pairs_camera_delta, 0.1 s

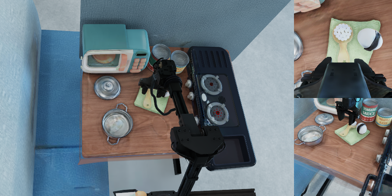R 15 -21 929, -23 40 88, 96 21 16, 36. Camera 886, 22 -40 -89

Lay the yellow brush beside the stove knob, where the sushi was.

position x=-1 y=+2 z=+4 rotation rx=+0.4 ry=-0.1 rz=+0.2 grip=-1
